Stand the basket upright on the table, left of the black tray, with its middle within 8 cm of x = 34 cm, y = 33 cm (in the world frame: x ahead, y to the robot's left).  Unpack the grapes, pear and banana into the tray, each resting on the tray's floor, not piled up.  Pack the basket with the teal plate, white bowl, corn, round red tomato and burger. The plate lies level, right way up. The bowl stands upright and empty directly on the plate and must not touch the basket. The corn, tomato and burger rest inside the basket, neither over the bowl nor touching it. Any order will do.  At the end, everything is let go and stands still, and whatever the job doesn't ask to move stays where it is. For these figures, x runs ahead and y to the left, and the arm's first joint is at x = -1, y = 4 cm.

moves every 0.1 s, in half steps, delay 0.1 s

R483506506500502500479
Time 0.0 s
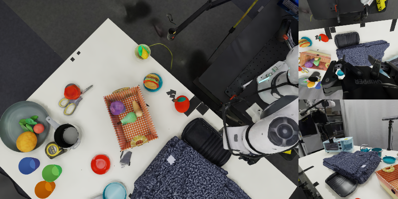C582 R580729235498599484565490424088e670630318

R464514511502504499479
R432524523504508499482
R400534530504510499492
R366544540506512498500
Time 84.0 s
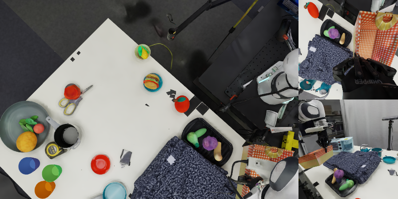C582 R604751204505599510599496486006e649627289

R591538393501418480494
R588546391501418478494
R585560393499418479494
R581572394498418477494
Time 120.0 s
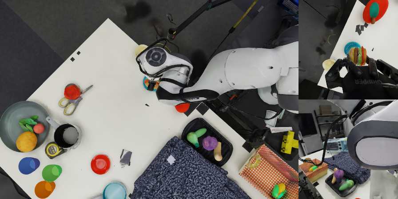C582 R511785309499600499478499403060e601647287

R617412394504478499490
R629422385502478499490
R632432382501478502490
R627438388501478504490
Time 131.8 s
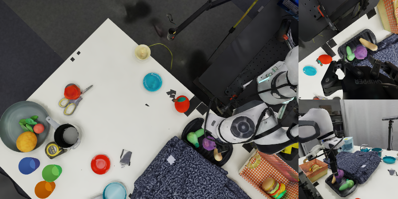C582 R575775245500600492524492403088e643627295

R399506645490524497500
R395510644492524496500
R397516633494520496500
R404522622496518495500
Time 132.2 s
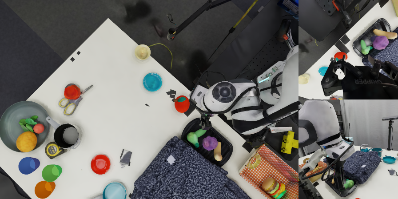C582 R560775270498599487508487401088e639627298

R421528594495514493500
R436532570495510493500
R456526537497504492500
R471518515498500494500
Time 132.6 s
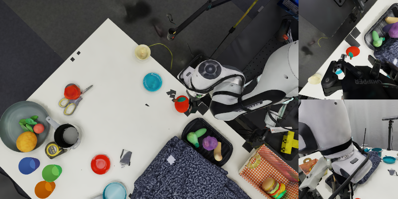C582 R550778286497599486499486401088e631629295

R482508498496498495500
R487502492494496496500
R490498489494496496500
R490496489494496496500
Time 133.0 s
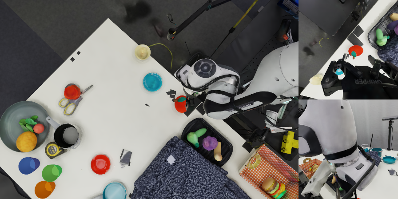C582 R549781288498599487498487401088e628631292

R490496489494496496500
R490496489495496498500
R492496490495498498500
R492498490495498498500
R492498490495498498500
R492498490495498498500
R492498490495498498500
R492498490495498498500
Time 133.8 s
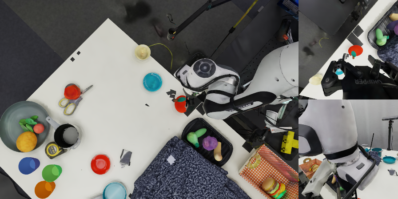C582 R548780288498599487498487401088e628631292

R492498490495496498500
R494498494
R495500498
hold
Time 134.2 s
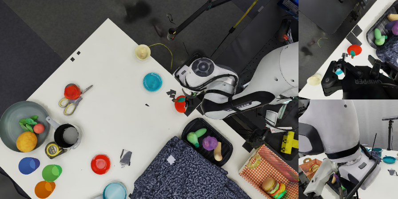C582 R548780287499599485499485401088e627631292

hold
hold
hold
R494518496499506498500
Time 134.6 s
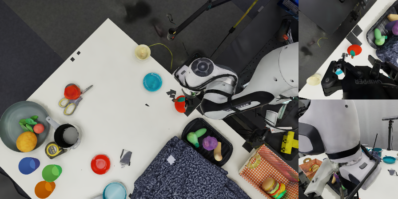C582 R548780287499599485499485401088e627631291

R488538491499512498500
R485562488500514500500
R484582491502510499500
R484592497506506500500
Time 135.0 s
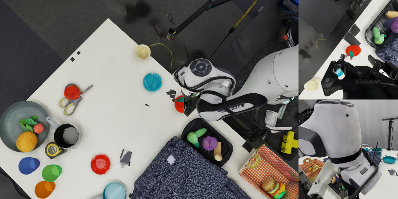C582 R547784284500598482494482402088e623633288

R486594503509502501500
R485580505510502503500
R486564507508500504500
R486548509506500506500
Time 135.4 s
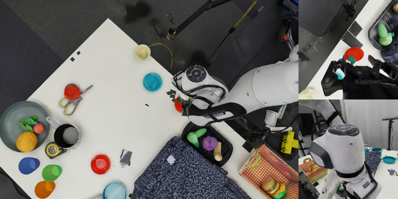C582 R547795282501598482492482402088e614639282

R486536509506500506500
R489532510506502506500
R488530509506502504500
R495520510506500504500
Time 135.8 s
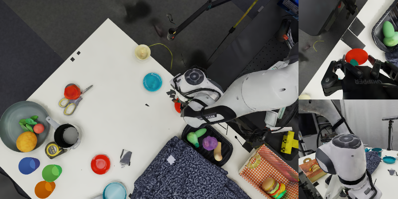C582 R546802282501598482492482402088e608643279

R501508515506500504500
R502502516506500506460
R499496515506502506460
R499496515506502506460
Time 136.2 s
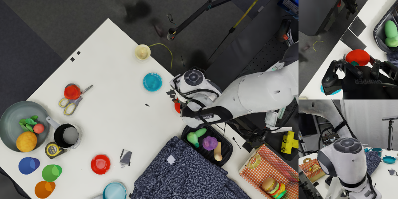C582 R547804281501598482492482402081e606645278

R501496515506500506460
R501496515506500506460
R501496515506500504460
R501496515508502504490
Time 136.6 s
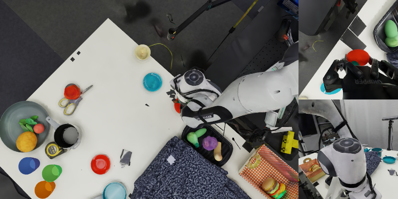C582 R546804281501598482492482402076e606645279

R501496515508502504490
R501496515508502504490
R501496515508502504490
R501496515508502504490
R505496513506502504490
R507498508
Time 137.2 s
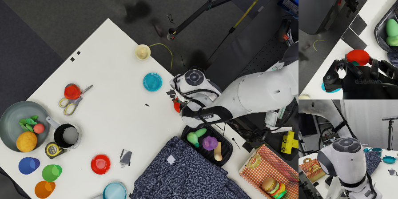C582 R546804282500599483492483402076e606645279

R510498503
R509498501
R509496501
R508496499
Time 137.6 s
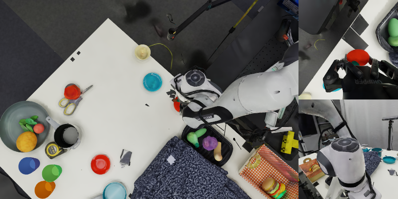C582 R546804283499599485492484402075e606645278

R506496500
R506496500
R506496500
R506496500
R506496500
R506496500
R506496498
R506496498
R503496497
R501496497
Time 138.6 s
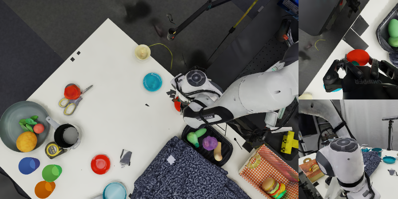C582 R546804283499599485492485401075e606644279

hold
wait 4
R499478498
R499456498
R501424497500496500490
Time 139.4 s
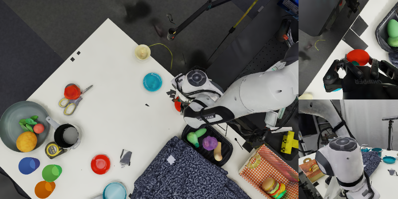C582 R546803283498599485491485402075e608643279

R506396498501492497490
R524376472499486496490
R544368446497482497490
R568376407496476495490
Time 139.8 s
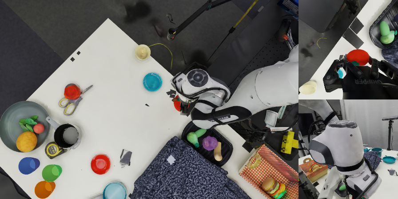C582 R545791282498599487495487401075e617637283

R589388381496472495490
R602408365496470495490
R605424362499470496490
R607440361501470496490
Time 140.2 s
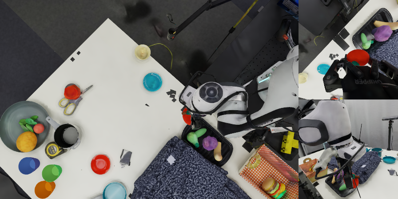C582 R554775264499599486509486401075e634629292

R607450361502470495490
R610458369502470495490
R614462374505470496490
R622468384505470496490
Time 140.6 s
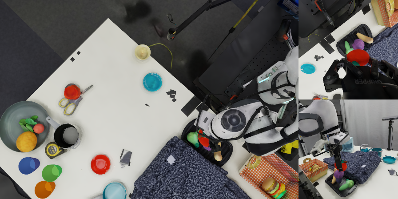C582 R570767240501599485523485404075e644627297

R628472390505470496490
R637478402505470496490
R644482410505470496490
R652490421505470496490
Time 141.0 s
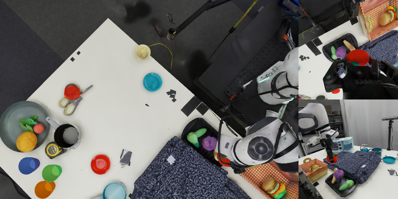C582 R589763221503599485538485409075e649626298

R659494428505470496490
R665500440504470494490
R670504447504472494490
R672508452504472494490
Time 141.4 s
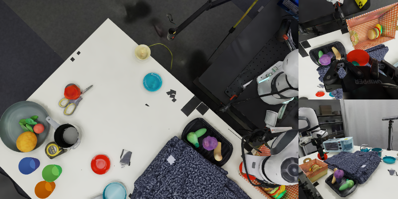C582 R613763209506599486552486416075e653626299

R673512456502472495490
R672518457501472496490
R669526456501472497490
R651540460501474497490
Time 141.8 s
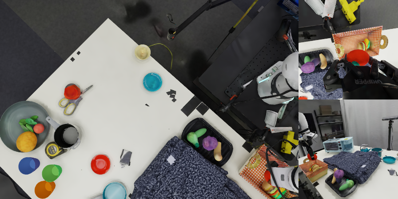C582 R639764202509599488564485425075e656626298

R637554461501476497490
R597566467503482497490
R566574472505486496490
R535558474505492496490
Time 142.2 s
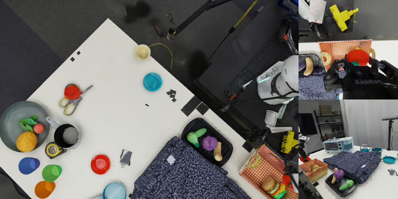C582 R658769199510599487573484433075e657626292

R519542476505496496490
R511524479505496496490
R510514481502496495490
R508508482
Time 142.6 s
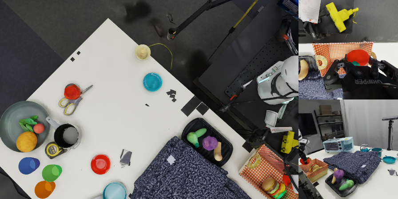C582 R661774198510599489574485434075e656627285

R509508484
R508508487
R508508487
R508510487
